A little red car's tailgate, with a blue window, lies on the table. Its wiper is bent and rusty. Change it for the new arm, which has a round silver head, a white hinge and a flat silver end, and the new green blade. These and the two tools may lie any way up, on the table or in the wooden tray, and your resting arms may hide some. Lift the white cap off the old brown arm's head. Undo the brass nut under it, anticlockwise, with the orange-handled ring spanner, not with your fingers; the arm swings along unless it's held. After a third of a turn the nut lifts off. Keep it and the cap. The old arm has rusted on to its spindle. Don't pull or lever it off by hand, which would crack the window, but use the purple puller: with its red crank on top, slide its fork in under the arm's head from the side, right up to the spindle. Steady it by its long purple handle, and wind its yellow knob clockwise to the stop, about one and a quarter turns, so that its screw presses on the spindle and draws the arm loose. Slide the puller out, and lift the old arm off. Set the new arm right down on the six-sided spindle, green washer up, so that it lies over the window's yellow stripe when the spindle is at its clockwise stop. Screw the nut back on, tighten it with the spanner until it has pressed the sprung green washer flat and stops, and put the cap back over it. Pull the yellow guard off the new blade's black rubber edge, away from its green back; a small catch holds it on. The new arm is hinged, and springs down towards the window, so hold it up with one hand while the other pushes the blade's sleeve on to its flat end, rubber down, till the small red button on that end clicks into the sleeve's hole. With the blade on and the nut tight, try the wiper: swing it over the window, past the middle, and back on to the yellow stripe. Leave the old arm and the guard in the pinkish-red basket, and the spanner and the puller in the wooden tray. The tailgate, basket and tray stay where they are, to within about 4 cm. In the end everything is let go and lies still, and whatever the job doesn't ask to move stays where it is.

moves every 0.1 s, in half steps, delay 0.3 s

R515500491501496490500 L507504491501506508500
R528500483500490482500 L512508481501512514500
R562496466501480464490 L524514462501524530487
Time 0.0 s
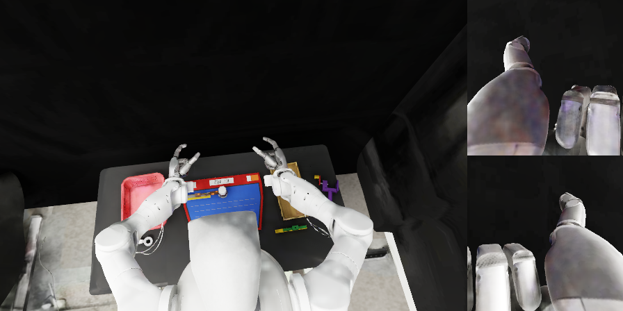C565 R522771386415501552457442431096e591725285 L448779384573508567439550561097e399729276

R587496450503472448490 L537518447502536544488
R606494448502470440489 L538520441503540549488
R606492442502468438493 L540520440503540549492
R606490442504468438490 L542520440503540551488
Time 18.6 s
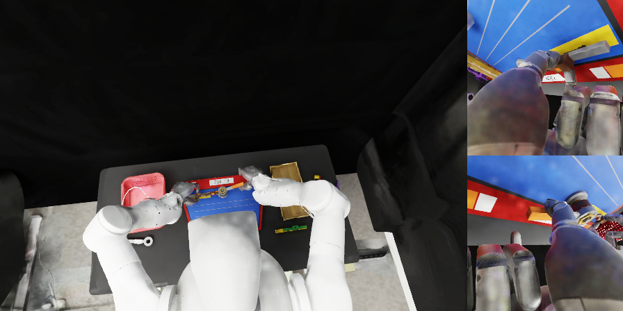C565 R504811362475597503494501400057e565707306 L451815345534594503487501599015e400707286

R450502539
R443502529
R442502520
R455502512
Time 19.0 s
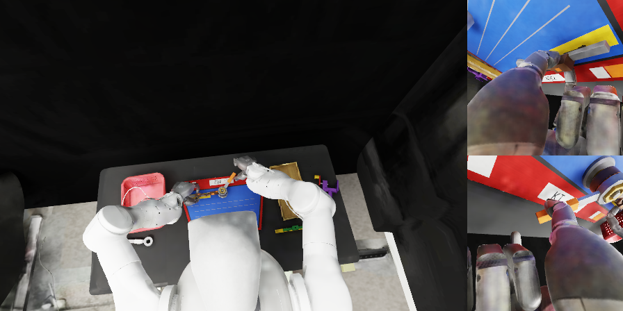C565 R497811374475597503494501400057e555712306 L451815345534594503487501599015e400707286

R471500505
R486500501
R496502500
R500502500
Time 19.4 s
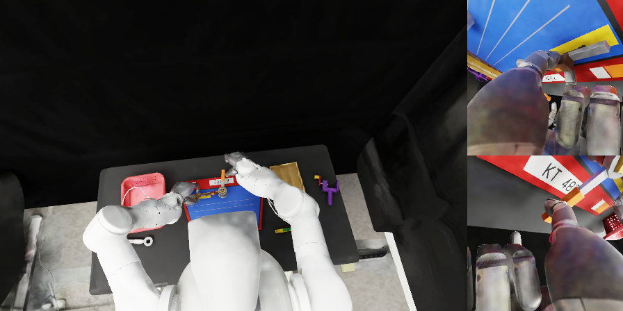C565 R487811379475597503494501400057e545717304 L451815345534594503487501599015e400707286

hold
hold
hold
hold
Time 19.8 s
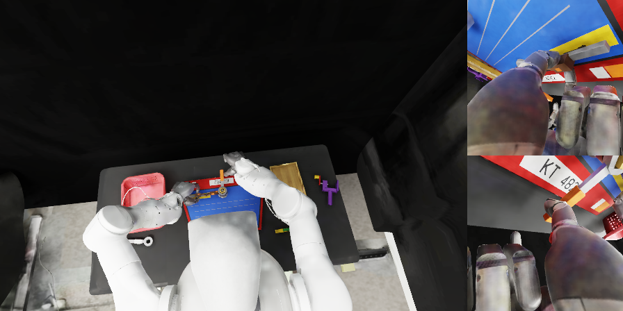C565 R486811379475597503494501400057e544718304 L451815345534594503487501599015e400707286

hold
R502492500 L500500500500500500522
R504484500 L500500500500500500522
R505472490500492500500 L500500500500500500511
R502464476500480498500
R500468458502462496500
R494478441503446494500
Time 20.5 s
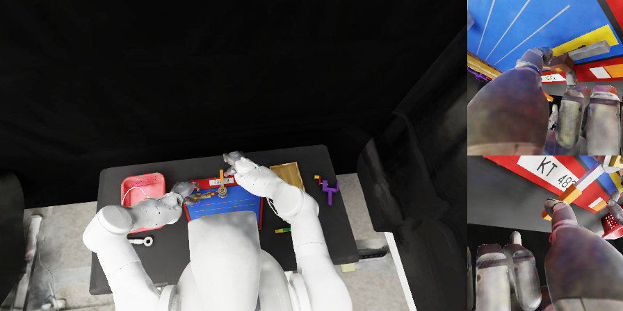C565 R486810378475597502495501400057e545716305 L451815345534594503487501599034e400707286

R492484435503442494500 L498490500
R490486433503442494500 L498478500
R490486435503444494500 L486460495500510504500
R490486439503444494500 L475446488499522508500
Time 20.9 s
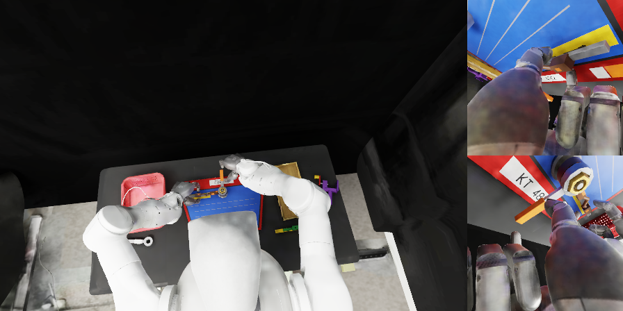C565 R485804367478597495528501404057e551706308 L451815345534594503487501599035e400706286

R494490457502460496500e506488501 L466446481501536514500
R495494473502476498500e506496501 L458452474502548518500
R499498486500490498500 L470466481503536514500
L481478488501522508500
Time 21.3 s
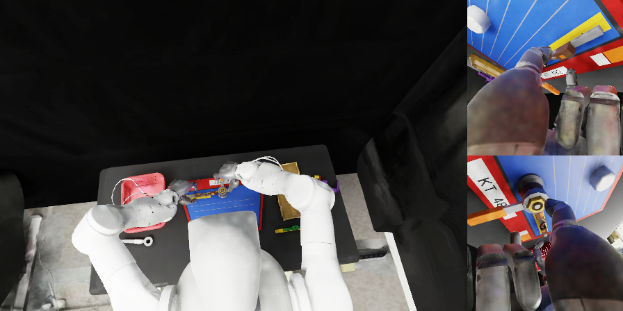C565 R483801353486598489565501424057e552700309 L447806342530596499500501600035e397698285

L491490493500512504500
L498496500
hold
hold
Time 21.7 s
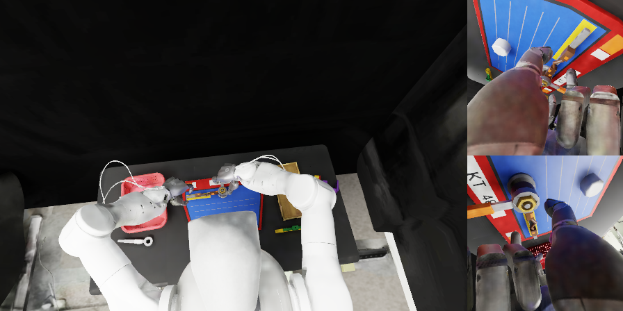C565 R482800350488599488570500429057e553700309 L441800339520598494523501597035e394690283

R500510500
R500520500
R498536496
R497546494498500500500
R497536494
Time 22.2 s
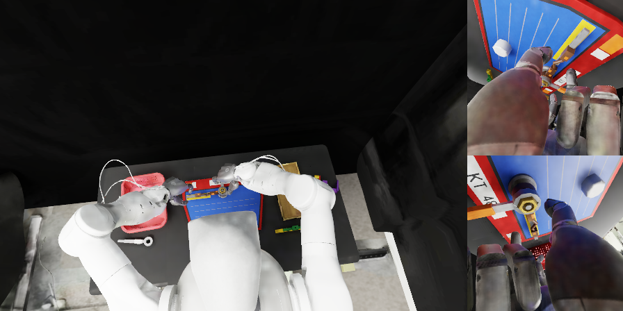C565 R482802350488599489570500428057e552701309 L441800339520598494524501597035e394690283

R496522496
R498510498500500500460
R500504498500500500460
R500502500500500500462
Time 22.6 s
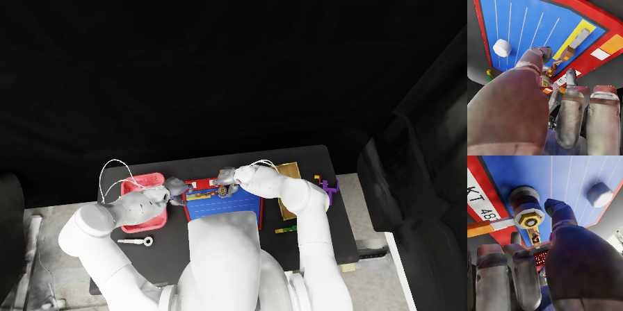C565 R482809350488598488570500428057e550707308 L441800339520598494524501597035e394690283

R500500500500500500462e508508499
R500500500500500500462e508506499
hold
hold
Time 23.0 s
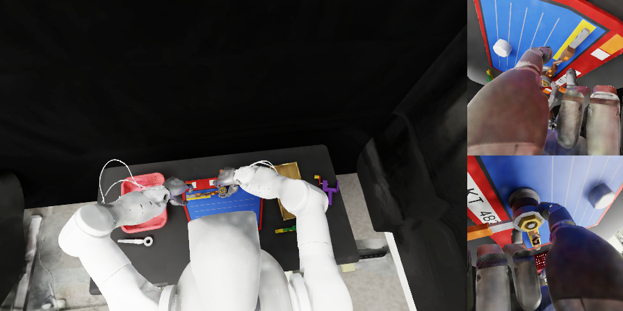C565 R482810349488599488570500428041e549708307 L441800339520598494524501597035e394690283

hold
hold
R500494500
R500490500
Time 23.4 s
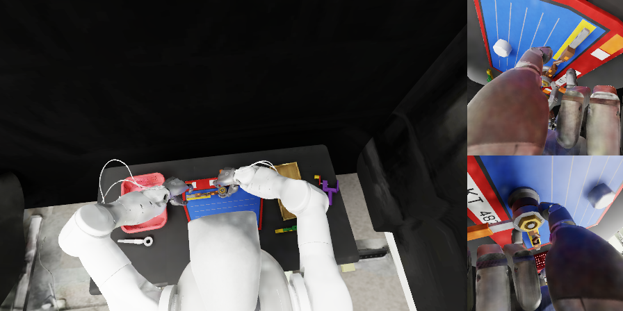C565 R482810349488598488570500428041e550708307 L441800339520598494524501597035e394690283

R502476502 L514502503500502500500
R502466502 L527502509500506500500
R525466508502504500490 L559502516500512502505
R549468511502510502490 L584500522502516502505
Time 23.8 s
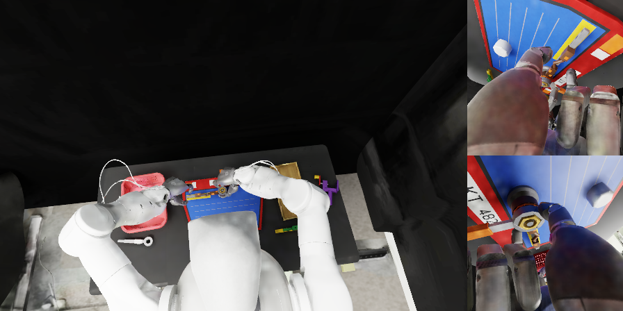C565 R482809349488598488570500428041e551708307 L441800339520598494524501597035e394690283

R583480518502514502490 L596502525502518502506
R604494522502518500490 L598502526500520502500
R613512521502520500490 L598502524500520502500
R611524521502518500490 L594504523500518502500
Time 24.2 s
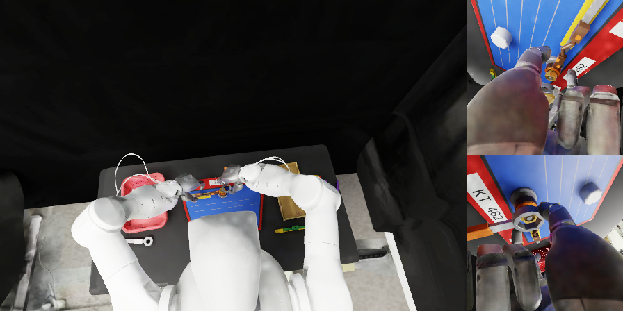C565 R487803350487598488567500426041e557701308 L453800342518598493532501595039e401691288

R599542518500516500490 L569502517500514502500
R585554516500514500490 L543502508500508502500
R550556507500508500490 L518502506
R522552500 L506502501
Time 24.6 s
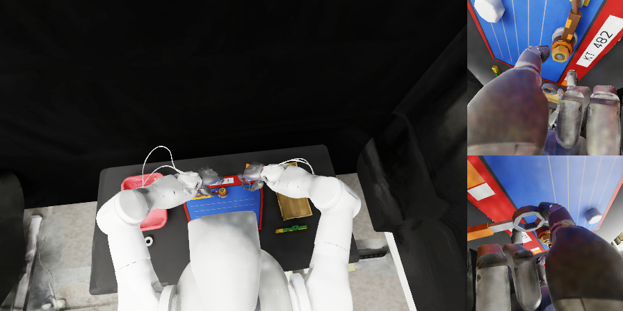C565 R513806355485599492555501417041e571701305 L475800348515598491546501589042e415695295

R504532498
R498516498
R498504500
hold
